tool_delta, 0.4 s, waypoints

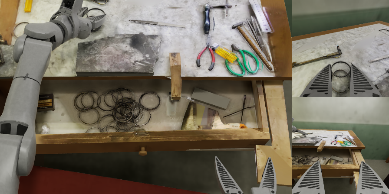R 242 939 279, 3 42 91, 100 -3 -2, 119. L -169 1024 806, 32 60 73, 91 1 -41, 58. Camera 1060, 0 90 44, 100 0 0

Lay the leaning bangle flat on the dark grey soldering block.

L517503475500500500497
